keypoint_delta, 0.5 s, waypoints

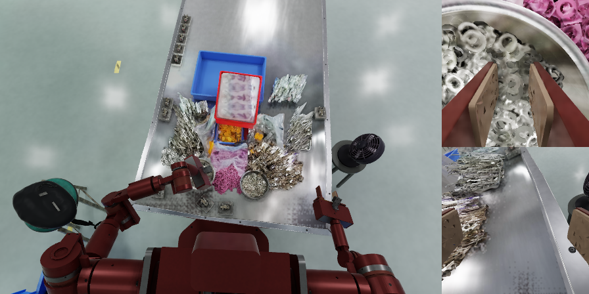R 440 1085 230, 6 41 91, 92 32 -21, 74. L -76 1143 319, 29 95 15, 42 1 -91, 19. Camera 1167, -1 93 37, 100 1 0

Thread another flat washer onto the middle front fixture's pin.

R501497501 L499500502493500515507500485
